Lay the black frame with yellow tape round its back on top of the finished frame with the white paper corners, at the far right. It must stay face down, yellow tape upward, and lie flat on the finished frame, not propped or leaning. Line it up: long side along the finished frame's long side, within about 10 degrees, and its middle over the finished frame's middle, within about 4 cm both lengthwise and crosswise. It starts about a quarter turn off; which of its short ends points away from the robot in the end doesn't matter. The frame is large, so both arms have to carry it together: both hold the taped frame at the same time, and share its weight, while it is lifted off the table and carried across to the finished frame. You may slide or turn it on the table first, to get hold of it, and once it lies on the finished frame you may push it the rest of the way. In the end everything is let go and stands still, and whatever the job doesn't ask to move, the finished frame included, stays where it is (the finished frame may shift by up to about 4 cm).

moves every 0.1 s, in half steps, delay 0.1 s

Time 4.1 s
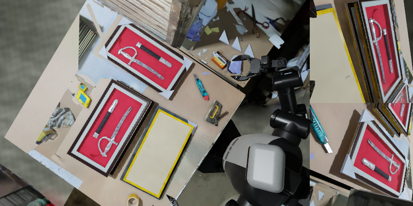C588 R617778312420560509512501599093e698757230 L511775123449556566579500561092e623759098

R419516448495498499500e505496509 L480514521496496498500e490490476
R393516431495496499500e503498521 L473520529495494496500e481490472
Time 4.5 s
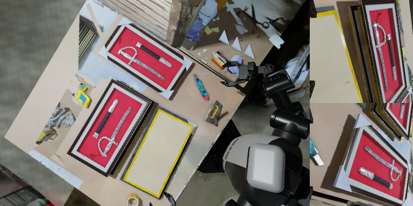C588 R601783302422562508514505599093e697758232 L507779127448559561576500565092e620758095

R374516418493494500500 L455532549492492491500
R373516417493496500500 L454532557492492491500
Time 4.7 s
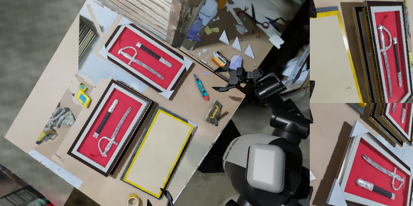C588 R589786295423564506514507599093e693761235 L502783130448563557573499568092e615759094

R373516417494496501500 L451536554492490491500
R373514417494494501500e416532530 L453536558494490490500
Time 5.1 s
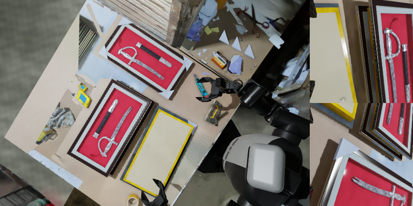C588 R565791279424565503513511598093e677768241 L493791140448570548566498575092e599763097

R376520417493496500500 L451536554492490491500
R376520417492496498500 L452536556492490491500
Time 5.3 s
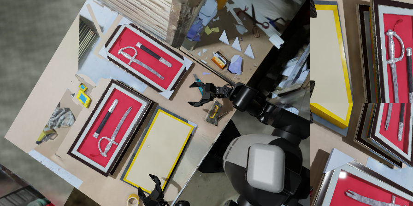C588 R550794270425566501513514598093e664771240 L486796146449575542562498579092e589765102

R378520421491496496500 L449536555492490491500
R379516420485496495500 L451536554494490490500
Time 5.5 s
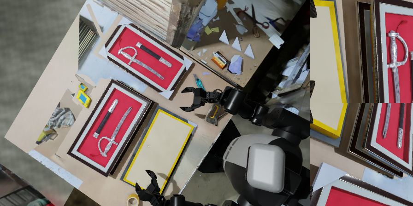C588 R541796264426567499513516598093e655772239 L483799149449577539559498581092e584766105

R383518418479498491500 L451536554494490490500
R388516422469498486500 L452538556493488488500
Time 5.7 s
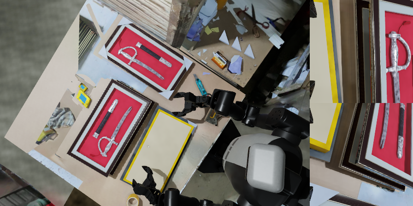C588 R529798255428569493512522597093e644771238 L477802153450579534555499583092e577767113

R390516425460500479500e380458576 L457540565493490488500
R393512423446500471500e367440586 L458544566492490486500
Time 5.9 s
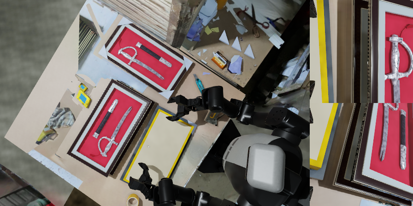C588 R521800247431571486512530595093e635769243 L472806157452582529551500586092e572767124

R397508419434498466500e359420584 L457542553492490486500
R404506426431498461500e360404577 L464540542493494483500
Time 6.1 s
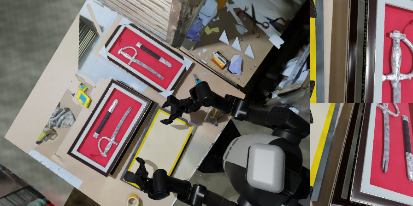C588 R510802237438573470515548586093e622763251 L467812164455586523547500588092e565765135

R415504434434500462500e364388565 L470540529492496482500
R433518453451500471500e389392548 L480532517491498484500
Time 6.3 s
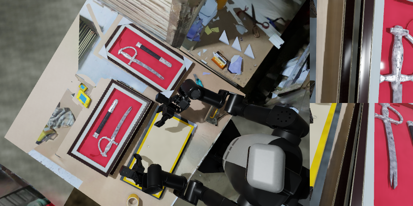C588 R504802232445572457519561577093e613756255 L464816166459589521546500589092e561763140

R450532469466498478500e403388533 L487526514493500488500
R473538493486498487500 L492516507495500491500
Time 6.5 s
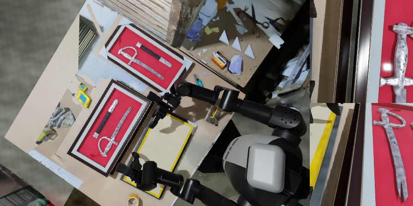C588 R496805226453566442526574562093e600743260 L462820168465592517545500589092e555759143

R486536508 L496510505499500494500
R497524506 L497504502
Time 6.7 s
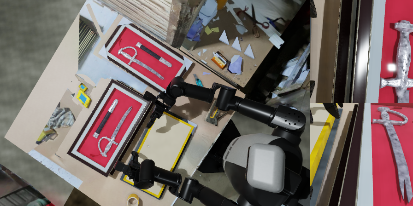C588 R494808226454566441527574561093e596737261 L462821168467593517545500589092e554757144

R504512502
hold
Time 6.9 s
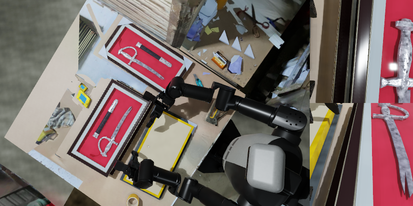C588 R494810226455567441527573562093e595735261 L462821168468593517545500589092e553757145

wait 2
R498516501 L500516500495500491500
R498532501 L503532498490500483500
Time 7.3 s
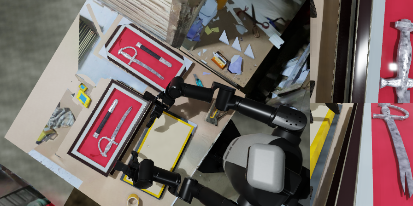C588 R493810226454566441527574561093e594734261 L462822168470594515545500589092e551755146

R505548504 L502542499488500479500
R508554507 L502546499489500477500
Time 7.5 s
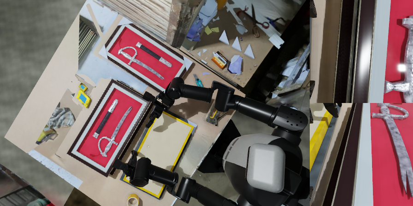C588 R493813226453565440527575561093e593733260 L462825168475596512545500589092e548752147

R512542505 L512530500495500484500
R512526505 L515510498
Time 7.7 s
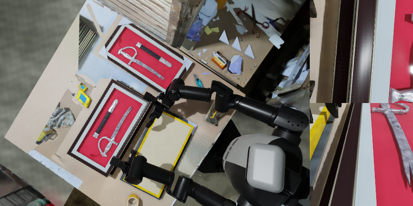C588 R494817226453566441527574561093e592732259 L463830167482598509545500589092e544747150

R525508499502500499500 L527504494499502498500
R545502494502504499500 L537502492498506501500
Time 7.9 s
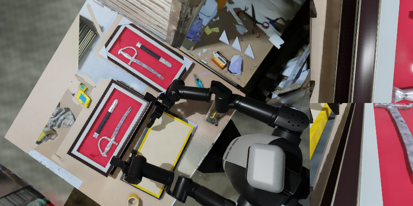C588 R495819226453567443528573563093e596735262 L465830167484598510545499589092e545749149

R570500485497508499500 L546500492498510501500
R582504473497508499500 L555502491498512501500
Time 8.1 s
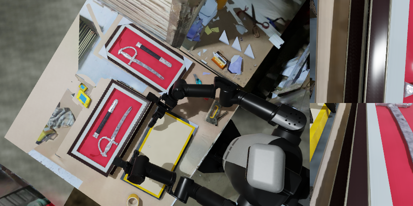C588 R499818226452568444529572562093e603741267 L468830166483598510547500588092e547752148

R588506468496508500500 L561506497500510500500
R588506468497508499500 L565510497499510498500
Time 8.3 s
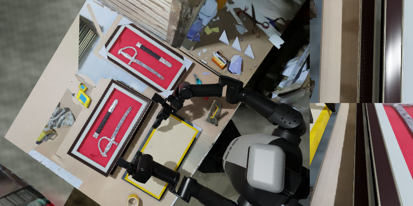C588 R508818224449567446532573560093e618751272 L474829165482598510551501586092e554757146

R588506468499508498500e602542512 L563510493499510498500
R582504466497508499500e596534507 L562508492501512497500
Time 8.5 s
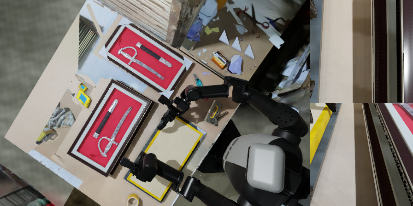C588 R514818222447567448534573559093e626755273 L478829165483598510554501584092e558760145

R584508465499506498500 L561508490501510497500
R583508463499508498500 L558508485499510498500
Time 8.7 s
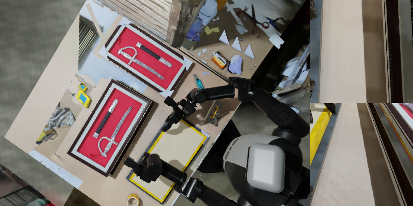C588 R523818219445567450536573558093e638759273 L485829164484598511558500582092e563764141

R581504464499508498500 L557508487499510498500
R583506463499508498500 L558506485499510498500
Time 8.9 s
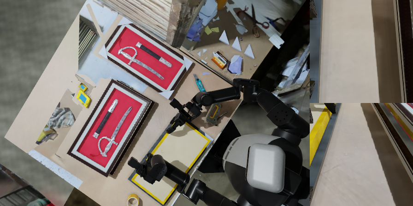C588 R529818217443567452538573557093e645760273 L489829163484598512560500580092e566766138

R580506463499508498500 L558506485499510498500
R579506461496508498500 L557506483499510498500
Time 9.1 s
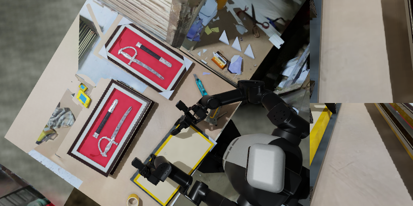C588 R538818213441567455540573555093e655762271 L496829162485598513564500577092e571768134

R578504459496508498500e582510466 L556506481499510498500
R578506459499508498500e582506462 L554506482499512498500e558516480
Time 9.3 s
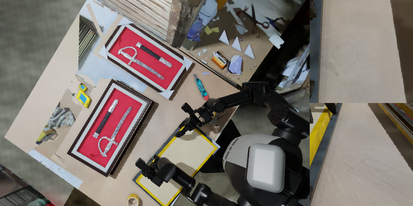C588 R545818210440567456542573554093e663763268 L500829160485598513566500575092e576769131

R575504459499510498500 L555506480499512498500e564516486
R576504456498508497500 L557506483502508499500
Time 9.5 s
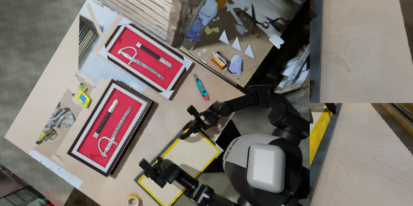C588 R550818208438566458543573552093e669763266 L504829158486598513569501572092e579770129

R578504450494504494500 L555506480502508499500
R577504449492500493500 L555506480501510497500
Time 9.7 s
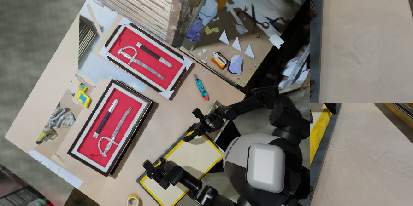C588 R558818203437567460546573550093e677762263 L510829157486598514572500569093e586771126

R573504451491496492500 L549504476499508498500
R570504450488492491500e538488490 L547504477499508498500e550500478
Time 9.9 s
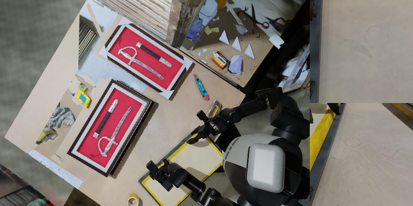C588 R563818199439567458547574548093e681761262 L514829155486598515574500567093e589771123

R552502463491492492500e526492489 L537504483499506498500e540500486
R534504475493494492500 L527504487499502498500
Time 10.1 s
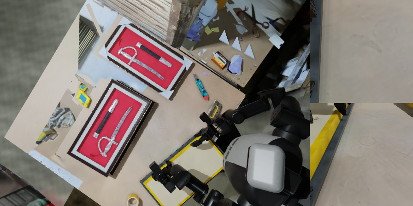C588 R571818194443567452548574546093e684759261 L518829153487598515576500565093e594771121

R509498495 L515488494506502503500
R494494506 L506476499512500509500
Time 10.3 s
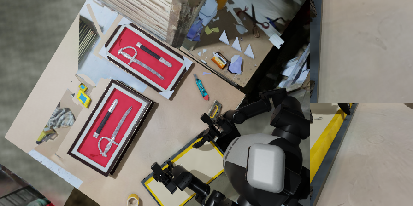C588 R572818193444567451549574546093e685759261 L519829153487598516577500564093e596771120

R477488516 L502444499525496520500
R465484523 L505420504538496529500
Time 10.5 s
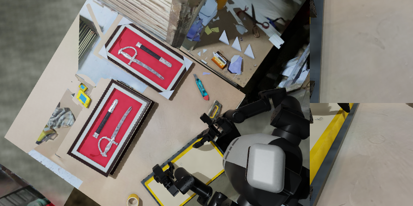C588 R572817193445567450549574546093e684760261 L519826153482596522577500564093e601771118

R452482521500496504500 L531428477538478522500e624476490
R447482517502490508500 L557448458538462510500e627462480
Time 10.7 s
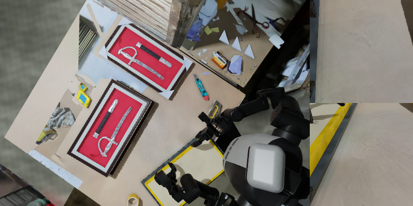C588 R567815195445566449548575546093e680761263 L521816154470588538574496568093e615769117

R445488502503482512500 L581470441537450500500
R452494484503474517500 L601480427536442491500
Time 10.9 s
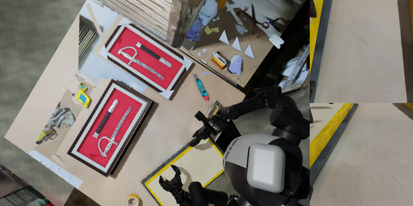C588 R563814195446565447543576549093e676762264 L526813152465583543566489574093e623766115

R460502470502468520500 L619482417540434486500e667326378
R463504464502466520500 L641476404550422483500e684242354
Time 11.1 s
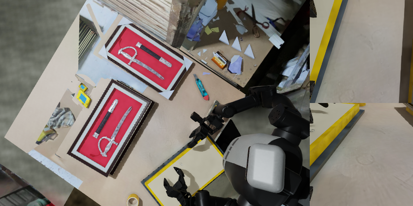C588 R558813191448561440530579554093e667763266 L532814148462579548557480579093e634758108

R465506460502466520500 L663466387560404479500e687180364
R465504460503464521500 L677456363568384474500e670138383
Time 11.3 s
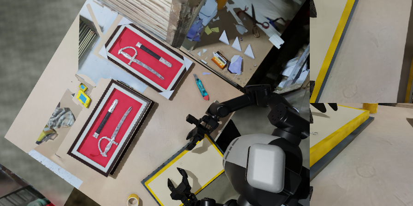C588 R555814187452557434517580557093e659764267 L540814149460575554554472579093e643748102

R465508460503464521500 L682450332572368469500e638128411
R464506461502464520500e415500489 L678454297571356463500e597148444
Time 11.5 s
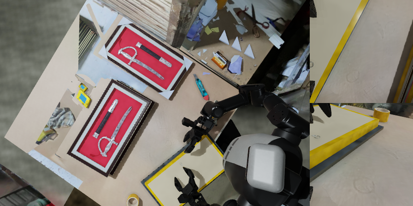C588 R553814183455555429506581559093e653764267 L548812150457567560546459579093e651735097

R465506460502464520500e413496486 L675472271564356458500e558200476
R461504460501466522500 L674492274553368460500e527270498
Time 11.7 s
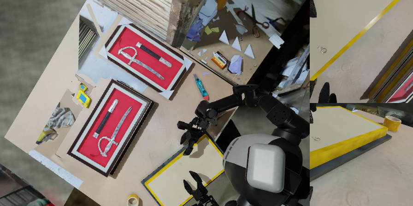C588 R549815178463551422488580558093e642764266 L561805138439554558507432573093e659707092

R465506460503464521500 L664526321536402467500e510368510
R469506458504464519500 L634548413526446478500
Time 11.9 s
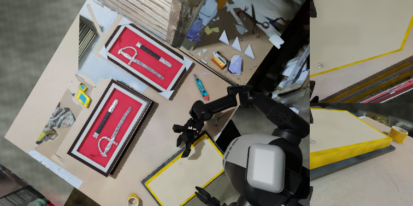C588 R546815174467549419477579557093e636763265 L574805121427554542478424561093e661695092

R470506464503468517500 L562564476519474493500
R475506468502472515500 L533590485510486497500e490576483
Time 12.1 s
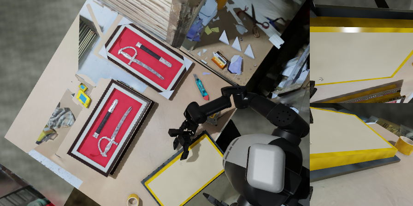C588 R543815170475547416465577554093e627760264 L585810114424555535465421550093e662693093

R483506482503482510500 L511574498506494499500e477566469
R490504490502490508500 L507552508
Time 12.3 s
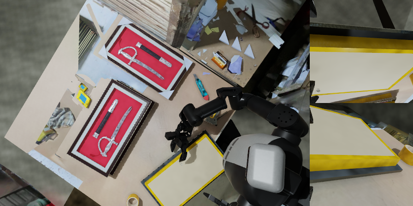C588 R541816166481547414455574550093e620758262 L587821112423555533462420546093e660701091

R495504496502494503500 L501524506
R499504498 L499508503
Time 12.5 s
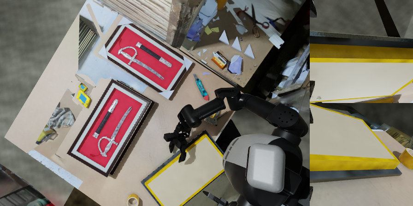C588 R540816166482547414453573550093e618757262 L588823112423555533462420546093e659703090

hold
hold
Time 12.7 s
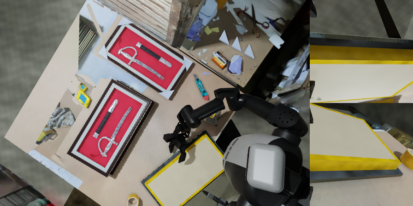C588 R540816166482547414453573550093e617757261 L587824112424555533462420546093e659704090

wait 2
L494504506
L488510507
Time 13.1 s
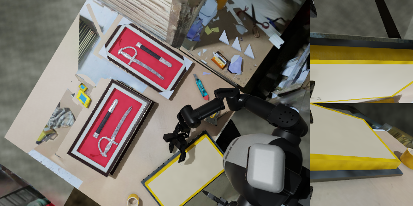C588 R540816166482547414453573550093e617757261 L587824113423555534462419545093e659705090

L479518515501502502495e474520471
L472522519500504500495e466526462
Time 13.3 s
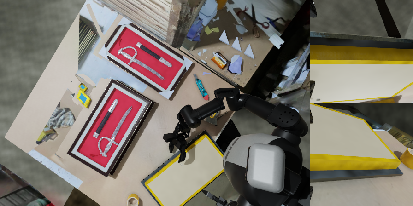C588 R540816166482547414453573550093e617757261 L585825113423554533463419546092e657707088

L480518525502506499490
L485508522501502502492
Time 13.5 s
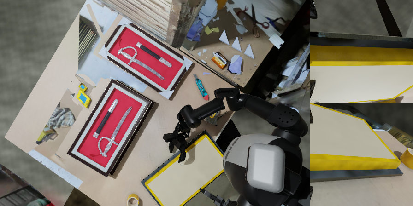C588 R540816166482547414453573550093e617757261 L583827115424555535463419546089e655708086

L493504511500500500460e477506476
L497502506500500500460e470502469
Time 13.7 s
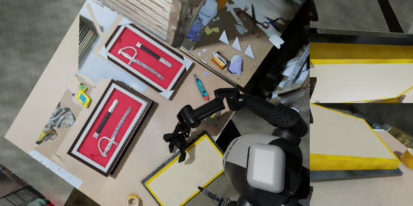C588 R540816166482547414453573550093e617757261 L581828116423554535463419546080e654710084

L504504507503502501460
L508508507505502504460
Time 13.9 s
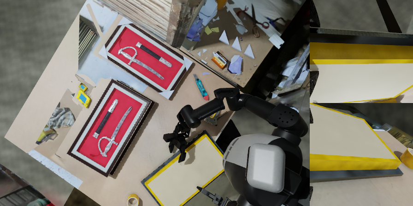C588 R540816166482547414453573550093e617757261 L581828116423554534464419546067e651710082

L507514505508502509460
L509520504511500512460e481544495
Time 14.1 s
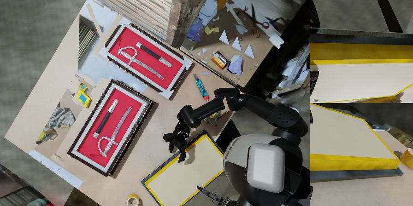C588 R540816166482547414453573550093e617757261 L581828116422551536467417545066e651712082

L506524503511500512490e476550495
L507526505511502512490
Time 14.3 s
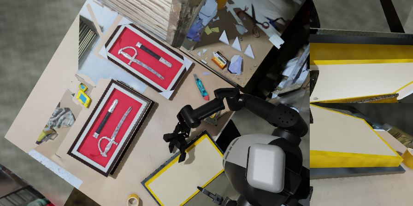C588 R540816166482547414453573550093e617757261 L581830116418542538473412540065e649718082

L506522506508502509490
L505520504506500506490
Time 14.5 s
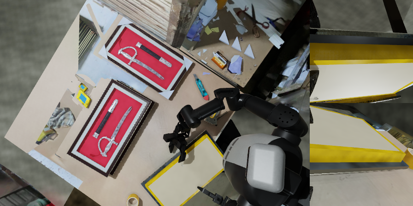C588 R540816166482547414453573550093e617757261 L581830116416538540477410537065e648721082

L505514504e487518498
L506512506e489506493
